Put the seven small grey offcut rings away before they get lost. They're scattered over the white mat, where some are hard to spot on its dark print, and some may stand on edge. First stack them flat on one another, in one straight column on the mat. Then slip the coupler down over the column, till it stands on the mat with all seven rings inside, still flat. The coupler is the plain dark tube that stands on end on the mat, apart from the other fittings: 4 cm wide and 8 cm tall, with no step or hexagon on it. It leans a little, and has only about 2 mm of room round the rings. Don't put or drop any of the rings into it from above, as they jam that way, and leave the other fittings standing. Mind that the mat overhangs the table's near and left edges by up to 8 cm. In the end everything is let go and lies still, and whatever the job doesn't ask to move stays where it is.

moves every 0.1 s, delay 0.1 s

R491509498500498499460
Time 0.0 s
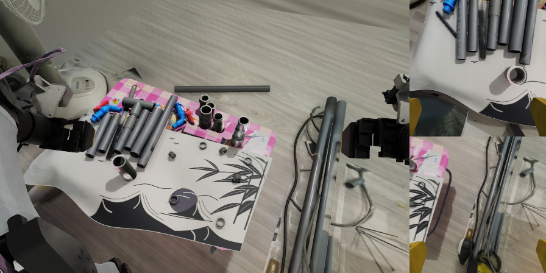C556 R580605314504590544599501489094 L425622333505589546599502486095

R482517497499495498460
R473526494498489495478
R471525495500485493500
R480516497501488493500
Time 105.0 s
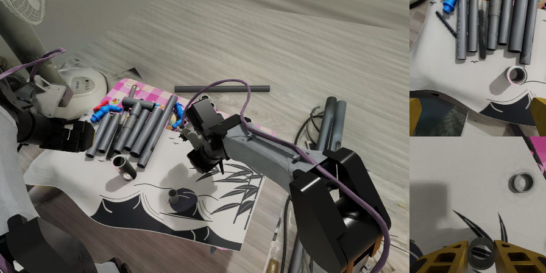C556 R499662340479594528573496568021 L425622333505589546599502486095

R477462459500472498490
R480475462499477499490
R479481464499478501490
R478483467500479502490
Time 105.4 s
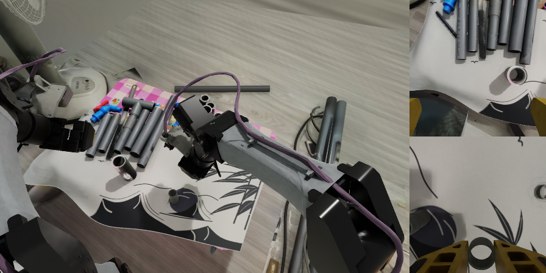C556 R493654330476594523554494584021 L425622333505589546599502486095

R481483471501482503490
R482489472500483503490
R485493476499485504490
R487495480499487504490
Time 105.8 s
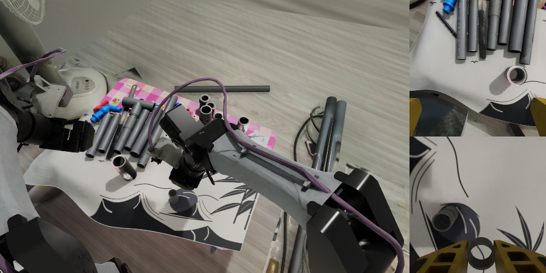C556 R487654322472594518540494592021 L425622333505589546599502486095

R487497484499489504490
R488498488499491505490
R489498491500492505490
R492499493500494504490
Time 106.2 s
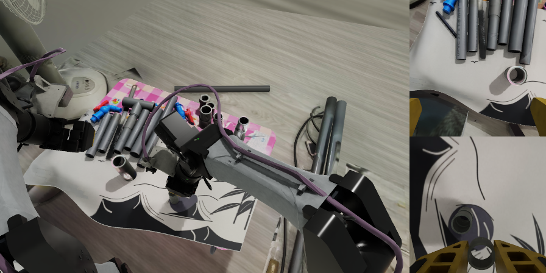C556 R484655318470594514532496595021 L425622333505589546599502486095

R492500493499495504490
R491501494499495504490
R492501494499496503490
R492503494499496503490
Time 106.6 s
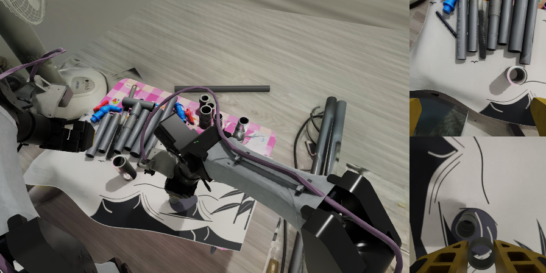C556 R483656318468594513530497595021 L425622333505589546599502486095

R493505493498496502490
R495505494498497502490
R496504494498497502490
R496501495498497502490
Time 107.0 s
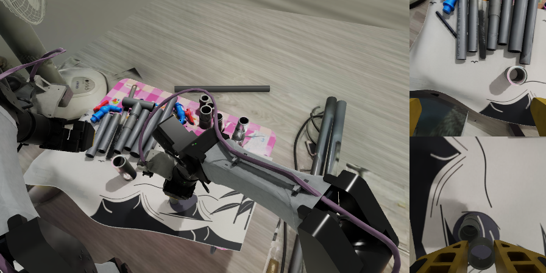C556 R482657317467594513529497596021 L425622333505589546599502486095

R496500495498497502490
R496500495499497502490
R497499496499497502490
R497499496499497502490
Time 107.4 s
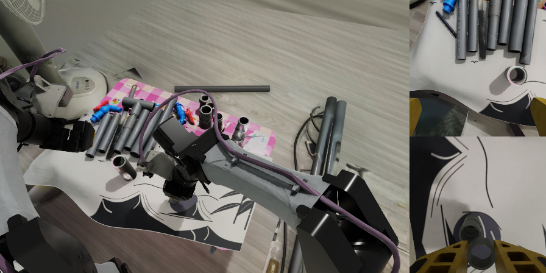C556 R482657317467594513529497596021 L425622333505589546599502486095

R497499495499497501490
R497499495499497501490
R497499495499498501490
R497499496499498501490
R498499496499498502490
R498499496499498502490
R498499496
R498499496
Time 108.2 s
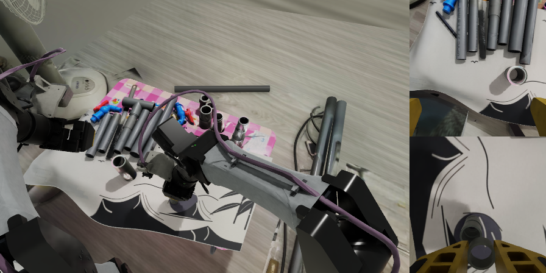C556 R481658317467593513529497596021 L425622333505589546599502486095

R498498496
R498498497
R498498497
R498498497
R499498497
R499498497
R499498497
R498497497
R498497498
R499497498
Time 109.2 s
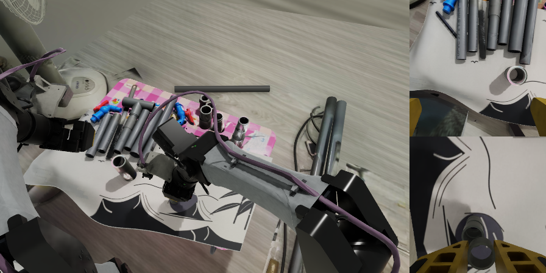C556 R481658316466593512529498596021 L425622333505589546599502486095

R499497498
R499497498
R498498498
R497500498499498501490
R495502497
R494504496499497501490
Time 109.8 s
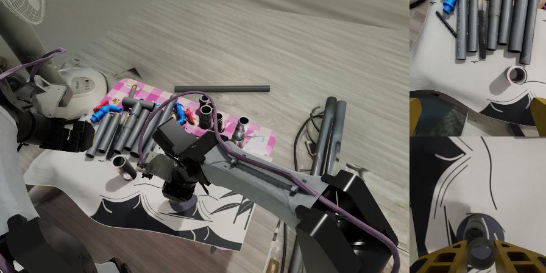C556 R481658316466593511528499596021 L425622333505589546599502486095

R494506497499497501490
R494508497499497501490
R496508498
R496508498
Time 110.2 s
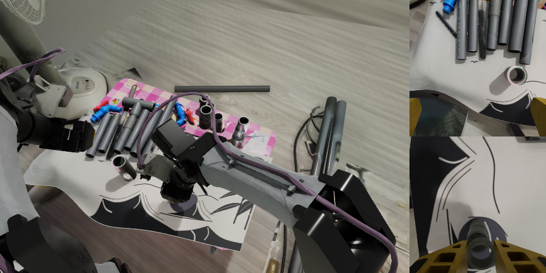C556 R480659316464593511527499596021 L425622333505589546599502486095

R497506498
R498505499
R498504498
R499504498
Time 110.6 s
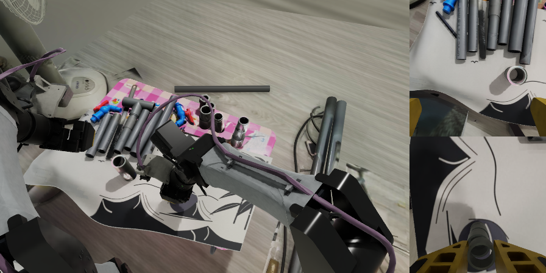C556 R479659316464593511526499596021 L425622333505589546599502486095

R499504498
R499504498
R499504498
R499504498
R499504498
R499502498
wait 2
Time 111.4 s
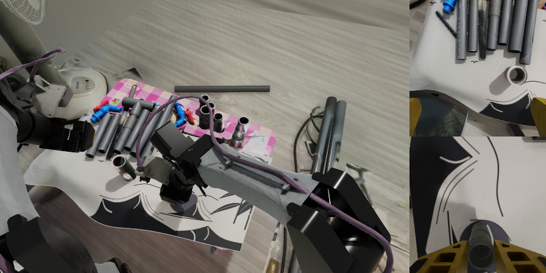C556 R479660315464593510526500597021 L425622333505589546599502486095

hold
hold
R500500500500500500518
R500500500500500500518
R500500500500500500513
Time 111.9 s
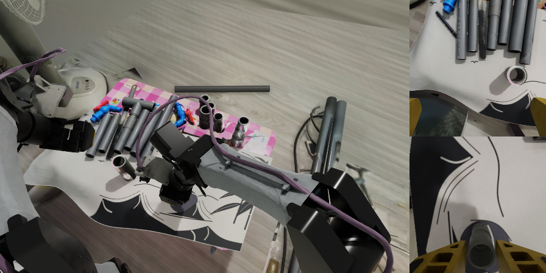C556 R479660315464593509525500597031 L425622333505589546599502486095

hold
hold
hold
R501488502500503500516
R502475504501506499516
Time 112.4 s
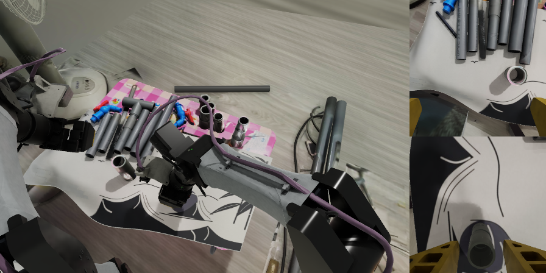C556 R479660315464593509525500597041 L425622333505589546599502486095

R506465517504514499509
R509457532507522499500
R513465543508527499500
R517476549506529499500
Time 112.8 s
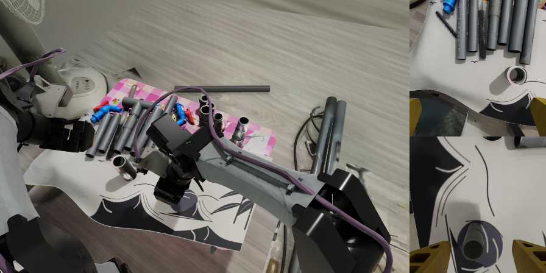C556 R478654319465593514534498594053 L425622333505589546599502486095

R518487541504524499500
R520498542503524499500
R520503543503525499500
R515499537503520500500
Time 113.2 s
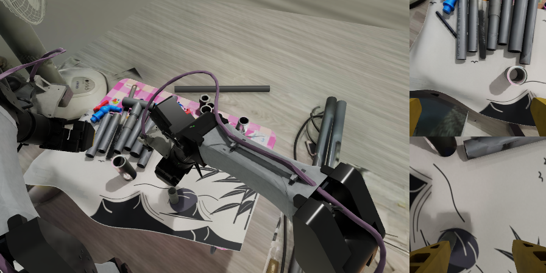C556 R481652329469592524552496585053 L425622333505589546599502486095

R517496543505522501500
R521494545506524502500
R517492539507520502500
R523494541507522502500
